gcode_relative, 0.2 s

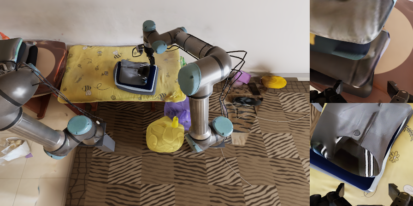R 515 19 203, 1 1 -100, 95 31 1, 88. L 318 882 213, 39 16 -90, 40 -92 1, 87. Camera -277 -23 1168, 42 0 -91, 1 -100 0

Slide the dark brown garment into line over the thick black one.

T1 G91 G1 X0.0 Y0.0 Z0.0 A0.0 B0.0 C0.0 S87.2
T2 G91 G1 X1.0 Y-1.6 Z0.5
